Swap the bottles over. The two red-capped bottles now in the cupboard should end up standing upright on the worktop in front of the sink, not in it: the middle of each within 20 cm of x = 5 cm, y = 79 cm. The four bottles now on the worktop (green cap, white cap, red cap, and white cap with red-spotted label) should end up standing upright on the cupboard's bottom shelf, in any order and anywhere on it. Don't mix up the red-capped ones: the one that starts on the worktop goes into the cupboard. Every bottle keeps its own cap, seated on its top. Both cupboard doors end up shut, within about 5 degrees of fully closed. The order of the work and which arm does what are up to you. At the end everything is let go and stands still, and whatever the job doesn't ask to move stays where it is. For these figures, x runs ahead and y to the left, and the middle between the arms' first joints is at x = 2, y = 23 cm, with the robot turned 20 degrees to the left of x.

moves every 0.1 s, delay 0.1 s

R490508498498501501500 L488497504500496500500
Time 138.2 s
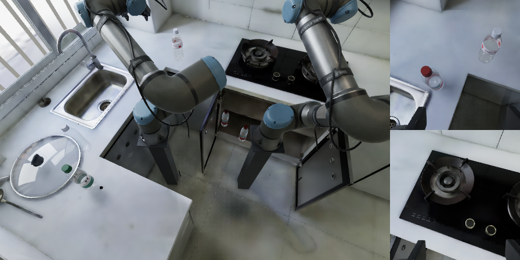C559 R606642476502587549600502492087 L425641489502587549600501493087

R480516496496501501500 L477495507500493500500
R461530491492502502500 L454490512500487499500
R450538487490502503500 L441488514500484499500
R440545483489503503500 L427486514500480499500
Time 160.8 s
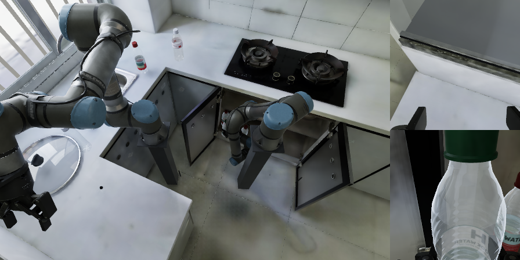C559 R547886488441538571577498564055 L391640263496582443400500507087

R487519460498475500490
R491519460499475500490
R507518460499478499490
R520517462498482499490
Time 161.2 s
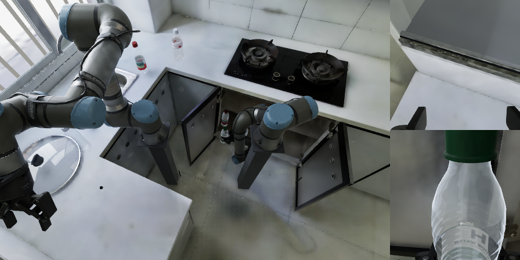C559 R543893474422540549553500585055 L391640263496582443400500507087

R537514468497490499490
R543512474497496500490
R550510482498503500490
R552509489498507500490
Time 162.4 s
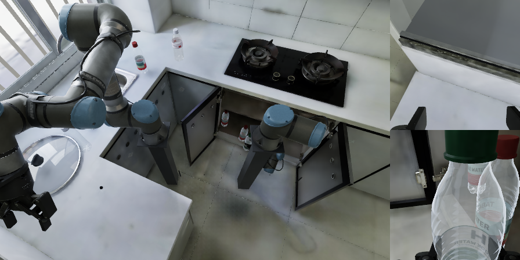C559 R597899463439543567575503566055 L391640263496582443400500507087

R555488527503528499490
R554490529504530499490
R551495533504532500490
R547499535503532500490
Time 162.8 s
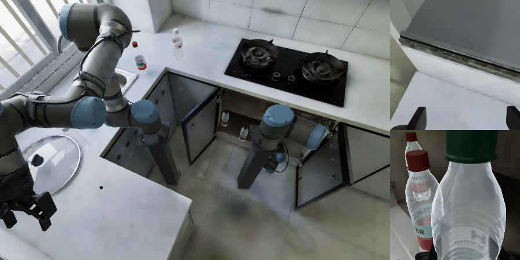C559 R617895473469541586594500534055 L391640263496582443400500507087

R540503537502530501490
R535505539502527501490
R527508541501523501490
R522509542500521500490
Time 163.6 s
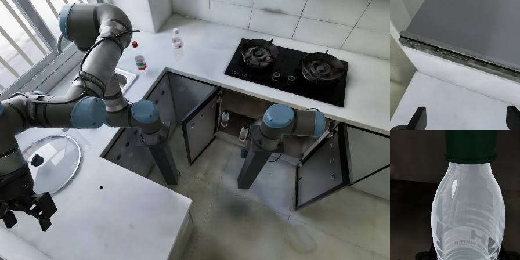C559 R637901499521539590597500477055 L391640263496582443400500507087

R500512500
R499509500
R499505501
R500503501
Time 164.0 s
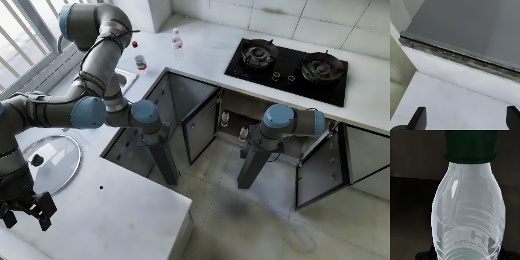C559 R638905500522539589597500476055 L391640263496582443400500507087

hold
hold
hold
hold
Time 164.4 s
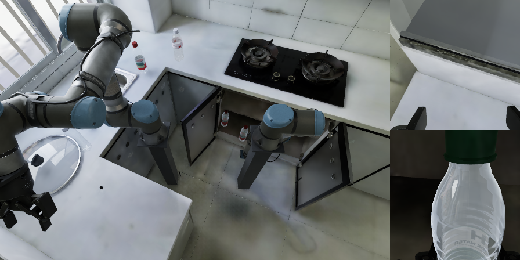C559 R638906500522539589597500476055 L391640263496582443400500507087

R500500500501500500533
R500500500501500500533
R500500500500500500533
R499501499499500500525
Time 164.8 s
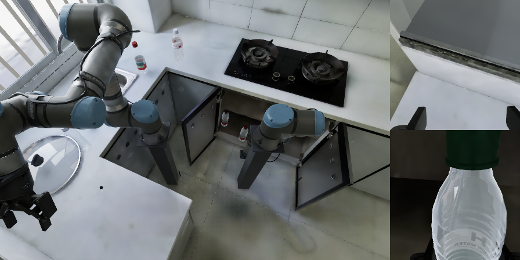C559 R638906500522539590597500476069 L391640263496582443400500507087

R500500500500500500512
hold
R498499492
R497497485
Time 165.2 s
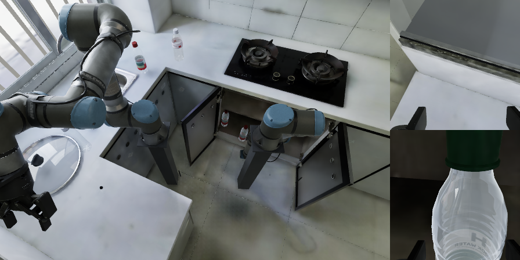C559 R638906500522539589597500476088 L391640263496582443400500507087

R494494477
R492494475
R491494471
R492493471
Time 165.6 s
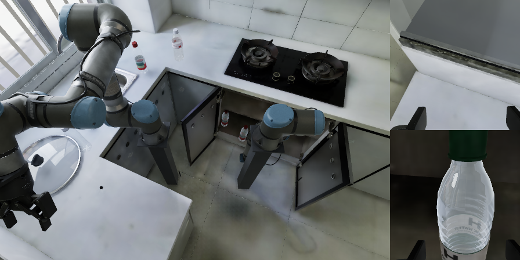C559 R635904491522539589597500476088 L391640263496582443400500507087

R495493478499497501500
R496493486499494501500
R496493492498489501500
R493494491498487500500
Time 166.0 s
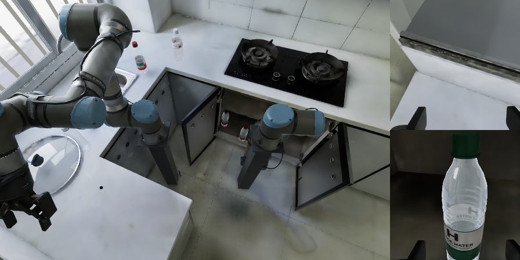C559 R633902483517541590598501481088 L391640263496582443400500507087

R487495490498482500500
R482497488498480500500
R472499485499474500500
R464500483499472500500
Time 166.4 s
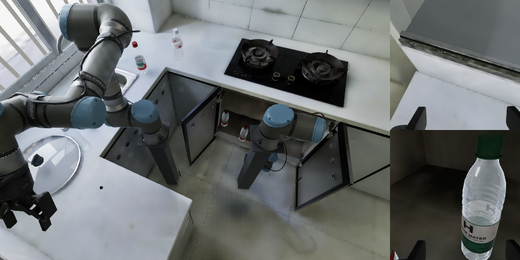C559 R628901479496543590600501505088 L391640263496582443400500507087

R458502483501470500500
R457502483502471500500
R462503485503474501500
R466502486503478501500
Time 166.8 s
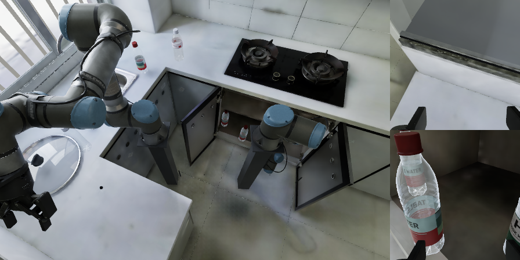C559 R613901472463542583591501541088 L391640263496582443400500507087

R476501491503484501500
R483501493503488500500
R492501497501494500500
R497500499
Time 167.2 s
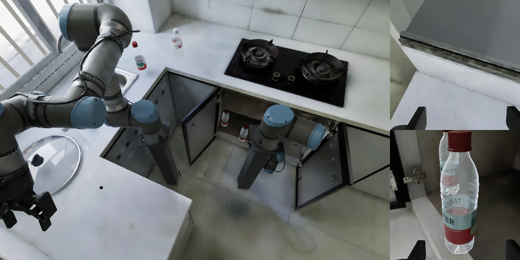C559 R604902469446539575581500558088 L391640263496582443400500507087

hold
hold
hold
hold
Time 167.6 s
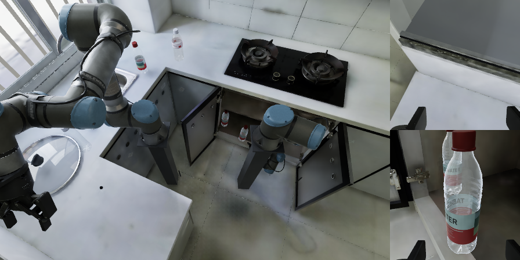C559 R604902468446539574581500559088 L391640263496582443400500507087

R494503510
R487506519
R478510530
R474512534
R474510534
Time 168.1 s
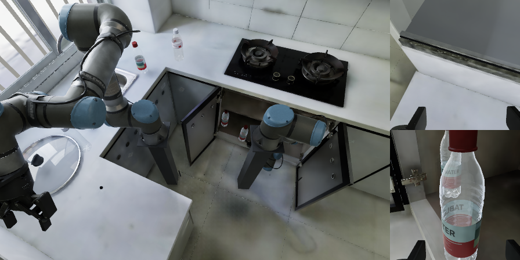C559 R599904477446539574581500559088 L391640263496582443400500507087

R477508530
R483504522
R487503516
R493502507
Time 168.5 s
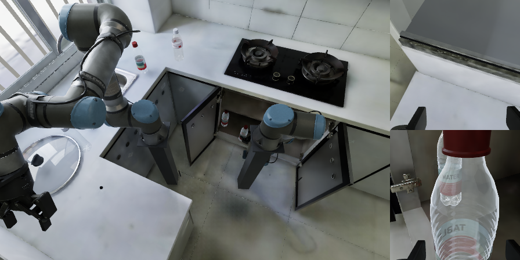C559 R591906487446539574581500559088 L391640263496582443400500507087

R497502502
R499502498
R499501498
hold
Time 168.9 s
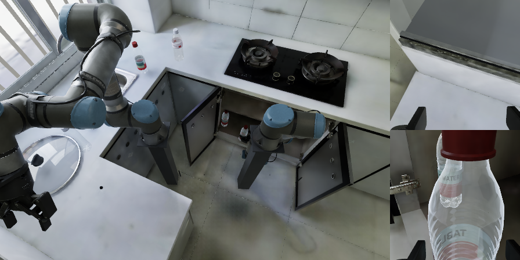C559 R590907489446539574581500559088 L391640263496582443400500507087

hold
hold
hold
R500500500500500500460
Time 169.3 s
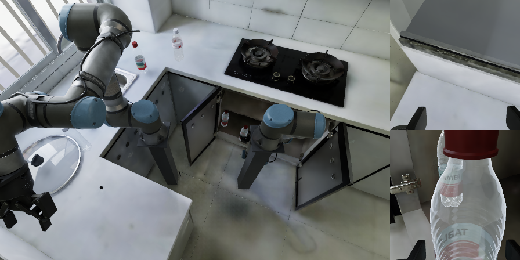C559 R590907488446539574581500559088 L391640263496582443400500507087

R500500500500500500460
R500500500500500500460
R500499500500500500460
R500500500500500500460
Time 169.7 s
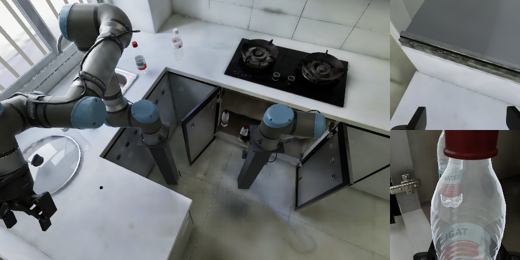C559 R590907488446539574581500559057 L391640263496582443400500507087

R500500500500500500460
R500496500500500500460
R500493499500500500460
R500487501
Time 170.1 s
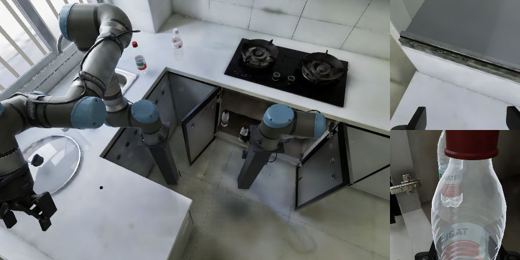C559 R590906488446540574581500559056 L391640263496582443400500507087

R501483503
R501482502
R501484502
R500490502
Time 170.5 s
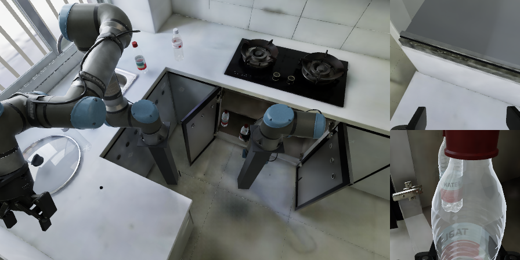C559 R590901488446540574581500559056 L391640263496582443400500507087

R500495502
R500498502
R500498501
hold
R500498501
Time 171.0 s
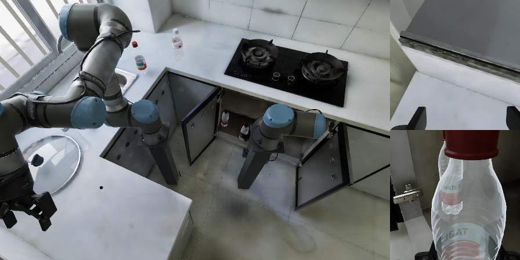C559 R590900488446539574581500559056 L391640263496582443400500507087

hold
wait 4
R490494505499502500490
R479487509499504500490
R469485514499506500490
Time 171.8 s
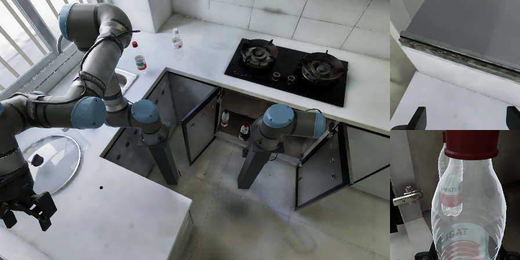C559 R588898489447540575581500558056 L391640263496582443400500507087

R467487514500507499490
R468493514500509499490
R472495514500510499490
R477499517500512500490
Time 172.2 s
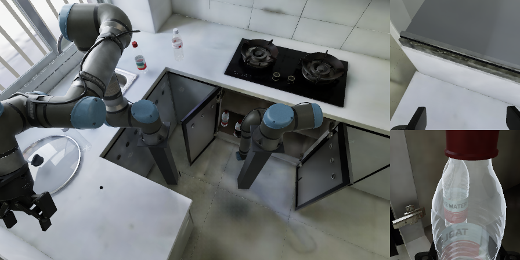C559 R576894495455540580587499550056 L391640263496582443400500507087

R480501517500513500490
R485502520500516501490
R489502520500519501490
R496503518500523500490
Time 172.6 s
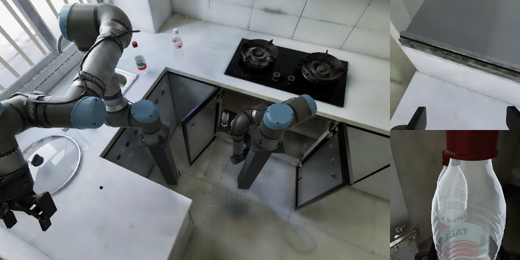C559 R569894502470540587594500533056 L391640263496582443400500507087

R499502515500525500490
R503502507500527500490
R503501503500529500490
R501500497500527500490
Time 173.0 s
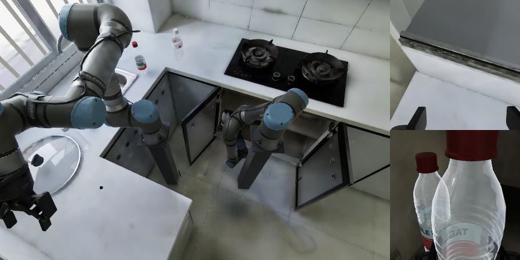C559 R568895506499540592600500501056 L391640263496582443400500507087

R500499494501524500490
R497500488501518500490
R496500486502515499490
R492502483502510499490
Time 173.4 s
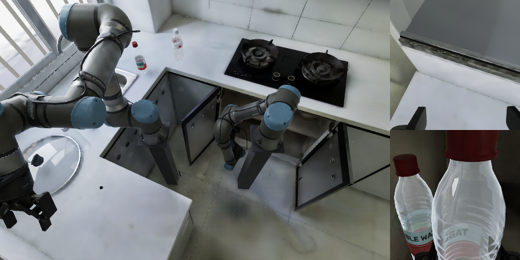C559 R568895504525539588596500473056 L391640263496582443400500507087

R489503481502507499490
R482505477502502499490
R478505475503500499490
R471507471502496499490
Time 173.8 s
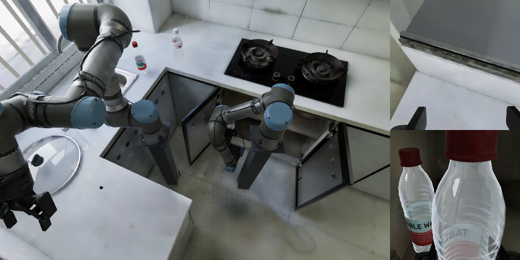C559 R563896496532537587594500465056 L391640263496582443400500507087

R469508468501494499490
R466508463499492499490
R465507459498493500490
R464493454498494500490
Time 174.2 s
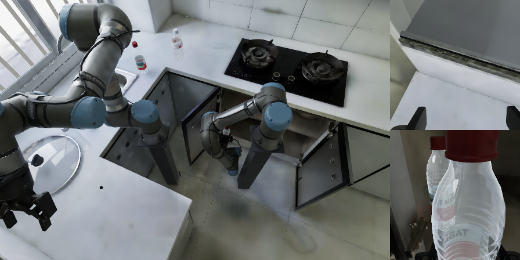C559 R551899483526537589596499473056 L391640263496582443400500507087

R464480452498496501490
R471456454
R476443457
R484429463500501500490
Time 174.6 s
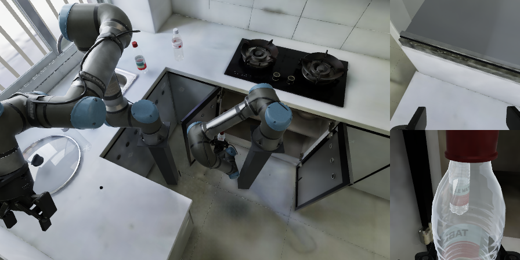C559 R539890466521539590597500477056 L391640263496582443400500507087

R487427467500502500490
R492423473500503500490
R493423476501503500490
R495420482501503500490
